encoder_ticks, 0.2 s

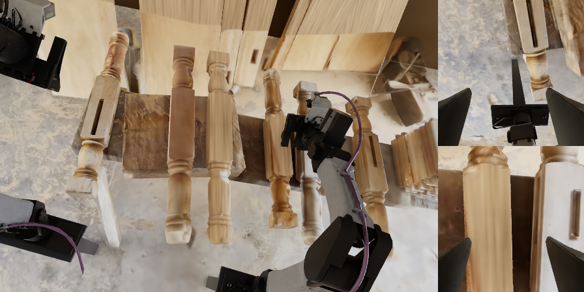R joints -2 100 72 -15 -8 -13, 465 -306 126, 73 13 -67, 23 -97 7, 86. L joints 11 86 110 -88 6 10, 274 351 301, 45 -2 -90, -1 -100 1, 87. Camera -10 -15 850, 44 -8 -90, 25 -95 21
2028,3188,2865,1880,1952,1902,86,2170,3027,3296,1050,2115,2164,87

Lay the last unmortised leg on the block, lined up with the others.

2042,3174,2836,1860,1940,1927,87,2170,3027,3296,1050,2115,2164,87
